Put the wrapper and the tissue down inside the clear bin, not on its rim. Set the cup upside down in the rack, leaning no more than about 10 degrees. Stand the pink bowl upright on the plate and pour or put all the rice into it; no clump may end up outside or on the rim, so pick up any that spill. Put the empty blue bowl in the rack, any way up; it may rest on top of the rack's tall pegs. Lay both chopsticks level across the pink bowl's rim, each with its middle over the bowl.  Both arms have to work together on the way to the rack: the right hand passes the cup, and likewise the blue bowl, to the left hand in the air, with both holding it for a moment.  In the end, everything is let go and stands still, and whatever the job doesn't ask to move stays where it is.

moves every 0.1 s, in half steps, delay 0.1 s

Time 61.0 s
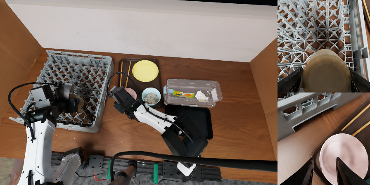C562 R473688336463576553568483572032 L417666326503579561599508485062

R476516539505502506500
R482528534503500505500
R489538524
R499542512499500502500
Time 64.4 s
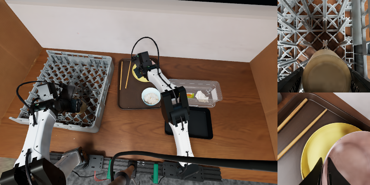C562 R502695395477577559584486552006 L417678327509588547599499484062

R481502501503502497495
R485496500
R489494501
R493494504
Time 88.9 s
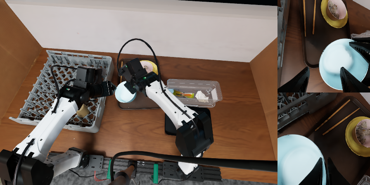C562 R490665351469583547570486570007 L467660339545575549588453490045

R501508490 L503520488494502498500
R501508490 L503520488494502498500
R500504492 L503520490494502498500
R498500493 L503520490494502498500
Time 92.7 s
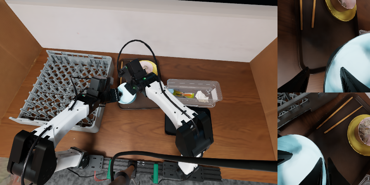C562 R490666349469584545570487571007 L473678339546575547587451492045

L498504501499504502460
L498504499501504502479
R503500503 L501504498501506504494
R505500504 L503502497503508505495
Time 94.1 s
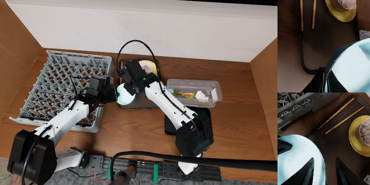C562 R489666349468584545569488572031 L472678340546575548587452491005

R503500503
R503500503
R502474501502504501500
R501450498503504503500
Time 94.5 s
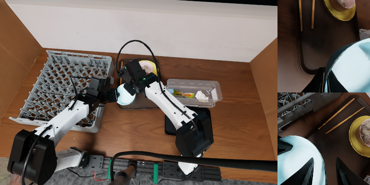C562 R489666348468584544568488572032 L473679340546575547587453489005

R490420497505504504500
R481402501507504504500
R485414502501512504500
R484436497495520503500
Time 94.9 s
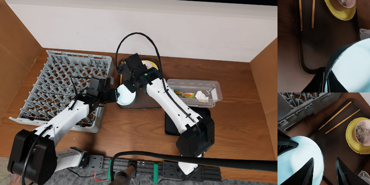C562 R489655347468584544569488572032 L473679339546575547587453490005

R492472500485532500500 L486492506499500502496
R496504507478542498500 L469486512498500506496
R499526512471548498500 L434468533504500509496
R500530515470550497500 L408446558511504514496
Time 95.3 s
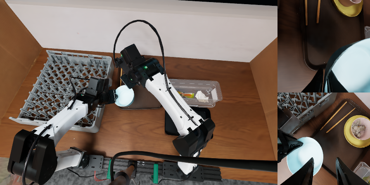C562 R489645345473587542577494564032 L468681338544579543589454495005

R503536532479554500500 L389436572516504515496
R506544552489558501500 L382440569516506517496
R512582587502560501500 L380450561511508520496
R516614615512562501500 L378452560510508522496
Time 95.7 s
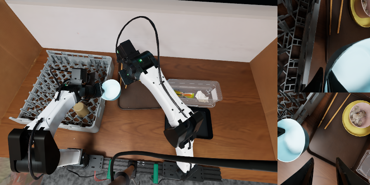C562 R489647349480590540590500545032 L449677345536583542592460502005

R520646623517562499494 L373454563512508524496
R530676611510564493494 L365456562511506528496
R526672610513562491494 L360462559508504529496
R521654613520562495500 L356466558505502533496
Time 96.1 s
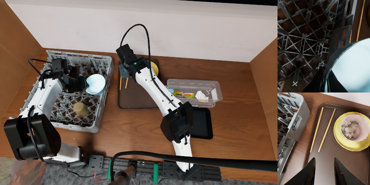C562 R487662369487581558598502519026 L427673352527587540595468505005

R520638610522558496500 L361486555503500532496
R521628606521556498500 L368504553503498532496
R515614590517544499500 L398510543505498526496
R512600574513534498500 L424506538506500523496
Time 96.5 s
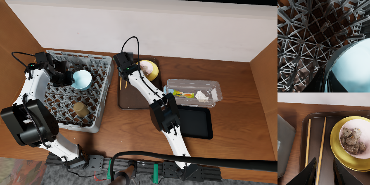C562 R486681386501573569600503496024 L407675359516591539597479509005

R511576547506522495500 L465500525507504510496
R510562530502516494500 L494502515506506502496
R497560503498510493500 L499496510506506500496
R484564483496506493500 L499496510506506500496
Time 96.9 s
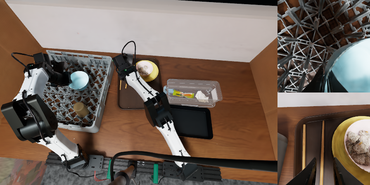C562 R485690394506570571599503489024 L402678361514591538598481510005

R489560482496504493500 L498496508506506502496
R492560485494504492500 L496498505504504501496
R498560485492506491500 L496498505
R503556488494506492500 L496498505
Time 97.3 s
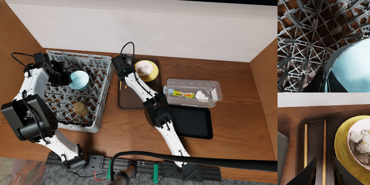C562 R483690393506570571599503489024 L403678361514591539598481509005

R505554491493506494500 L494498505
R505554491493506494500 L494498505
R503554490495506494500 L496498505
R503554490495506494500 L494498505
R505554491493506494500 L494498505
R505554489494506492500 L494498505
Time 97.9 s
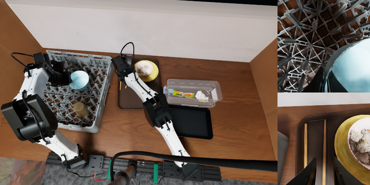C562 R483691393506570571599503489024 L403678361514591539598481509005

R505554489494506492500 L494498505
R505554489494506492500 L494498505
R505554489494506492500 L496498505
R505554489494506492500 L497498503
R505554489494506492500
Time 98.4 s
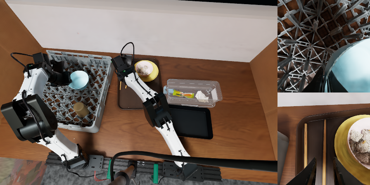C562 R483691393506570571599503489024 L402678361514591539598481508005

R503552488493504494500
R503542490493502494500
R501524496
R500506500
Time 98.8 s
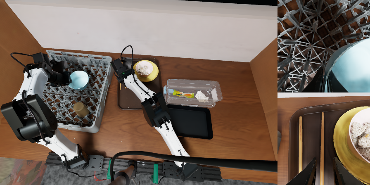C562 R484697392509572569599499487024 L402678361514591539598481507005

R500502500
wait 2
R496504505502500499500 L498498506499500504496
R493506510504498499500 L498498508498502506496
R490526514505496497500 L502502513497502510496
R489540516506496495500 L505500518494504513496
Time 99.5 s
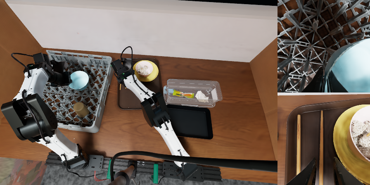C562 R484699392510571570599499487024 L402679361515591539598481507005

R491546510504496495500 L499504516494502513496
R494546507504496495500 L502510515492502512496
R497540503 L500510508493500510496
R501544498 L500504508493500508496
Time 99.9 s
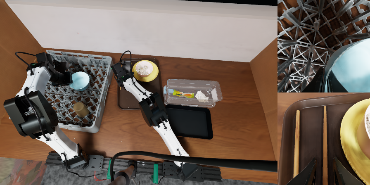C562 R482706394509568572599500487024 L401683362512593534599485508005

R504544495497498495500 L498502501498498501496
R504538495495498494500 L495510494499498496496
R501524496499500498500 L497510495499498498524
R502524494498502501500 L502510494497500497524
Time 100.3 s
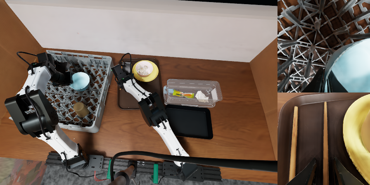C562 R482709394510568573599500487024 L401683363512593534599485508009

R502524494496502501489 L504512493497500497516
R502524492496500501489 L502512492
R500524494496500499495 L502510492
R502524492 L503510490
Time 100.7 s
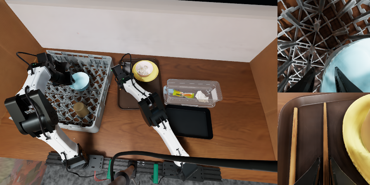C562 R482709395510567573599501486014 L401683363513593535598483508028

R502524492 L503510490
R502524492 L503510490
R502524492494500498487 L503510490
R500524492494500498487 L503510490
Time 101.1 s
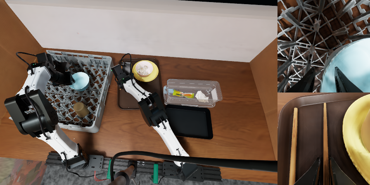C562 R482709395510567573599501486010 L401683363513593535598483508028

R500522492494498498494 L502508494
R502522494494498498494 L499504496
R502524492494498498494
R501498490 L499474498
R502474486494498498494 L498446499501500502500
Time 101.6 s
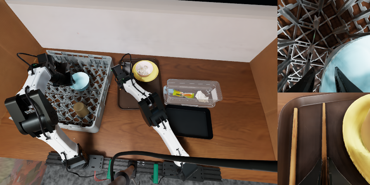C562 R482709395510567573599501486007 L402684362514593533598483508028

R500414487499498502494 L496394507509500505500
R495354490505498506494 L491346522520500510500
R506322500510498509494 L517346528523500513500
R515294519516496515494 L542360529523500513500
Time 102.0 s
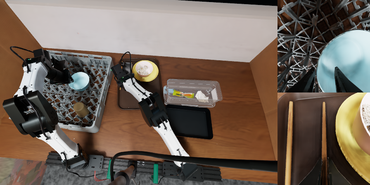C562 R485704390514572568599494486007 L402672362514594532598482508028

R549316533520496516494 L586406534523498515500
R578352540518494516494 L625444543525498516500
R620406533510494509494 L644474540523494513500
R637454524501494502494 L646500522516490511500
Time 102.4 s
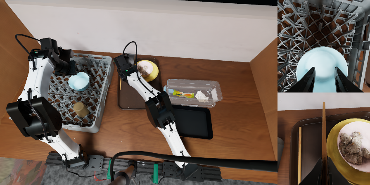C562 R494686394509568573599502486007 L421663370510590543599488500028

R626474518500492500494 L639512524514486510500
R607470519502488501494 L635512529516486511500
R572458519506488502494 L634506539518486509495
R547450518510488503494 L633514545518486509495
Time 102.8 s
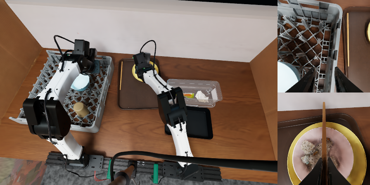C562 R513691397511571570599500485007 L444666375509586550600492497027

R510464507508492500494 L611556541515486513500
R484484497504496499494 L592574542517488513500
R480478498 L562594537517488513500
R484474499506498500494 L539622530512488516500
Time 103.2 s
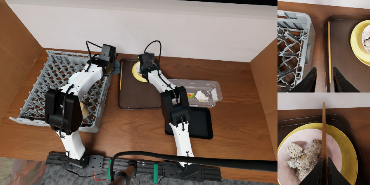C562 R516693397510571570599499486007 L467677384506579561600496495024

R493474502 L524614532507490512500
R501474504 L518592539505492512500
R503474505 L514546537507494506500
R501474504 L512510537510494503500
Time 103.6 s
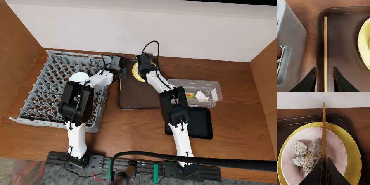C562 R515693397510571570599499487007 L470695388502579561600500497024

R501476504 L503494526506496500500
R501476504 L491496516502498499500
R501476504 L492496512
R501476504 L497496510
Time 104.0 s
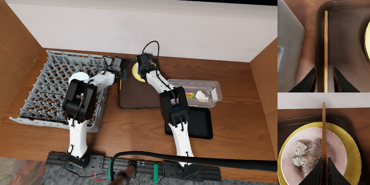C562 R515693397510571570599499487007 L470699389501579561600501497024

R501476504 L499496510
R501476502 L499494510
R501478502 L499494510
R501476502 L499494510
R501476504 L499494510
R501476504 L499494510
R501476504 L499494510
R501476504 L499494510
R501476504 L499492510
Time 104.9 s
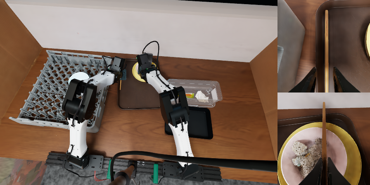C562 R515693397510571570599499487007 L470700389501580560600501497024

R501476504 L501490511
R501476504 L502486509
R501476502 L502486509
R501478502 L502488509
R501478502 L502488509
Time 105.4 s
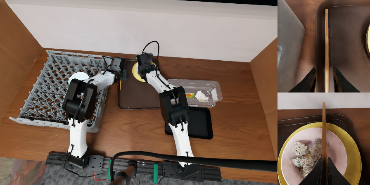C562 R515693397510570570599499487007 L470700389501580560600501497024

R501480502 L502488509
R501480502 L502488509
R501480502 L502488509
R501480502 L500488508
R501480502 L500490506
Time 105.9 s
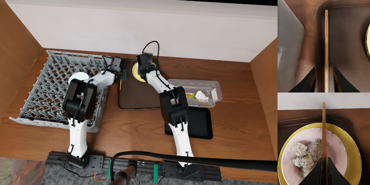C562 R515692397510570570599499487007 L470700389502580560600501497024

R501480502 L500490506
R501480502 L500490506
R502484501 L500490506
R502490501 L500490506
L500492506
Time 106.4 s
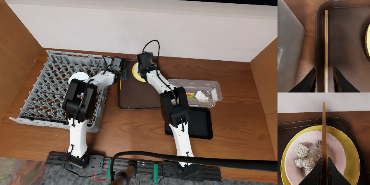C562 R515690397510569572599500487007 L470700389502580560600500497024

L500492506
R502504499 L500492506
R502504499 L500492506
R502508499 L504486516504500499500
R502510499 L510482524507500498500
R502522499 L515492527507500498500
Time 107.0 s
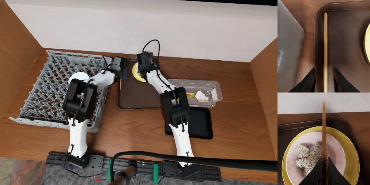C562 R515689398510569572599500487007 L470698391502579562600500497024

R502532499 L517504528505502497500
R502542499 L511532512500502500500
R501550496 L506554493496502501500
R501554496492500498494 L501566482493502502500
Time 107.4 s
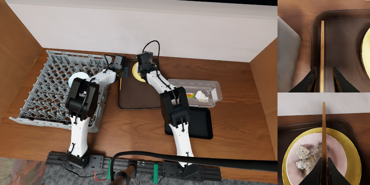C562 R515690398509567574599501487007 L472700395503577564600499497024

R502558494490500497494 L498574472489502503500
R504554495492500498494 L496572465486502504500
R504554495492500498494 L497564466488502505500
R504556493490500497494 L495544474491502504500
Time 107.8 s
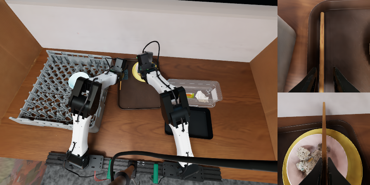C562 R515690399509566574599502487007 L472707395503578563600499496024

R502556492489500495494 L492530479491500502500
R502554492490500497494 L494526479493500502500
R504554493490500497494 L495526480493500502500
R502554492490500497494 L494526479493500502500
R502554492490500497494 L494526479493500502500
R502554492490500497494 L494526479493500502500
R502554492490500497494 L494526477493500502500
R502554492490500497494 L494526477493500502500
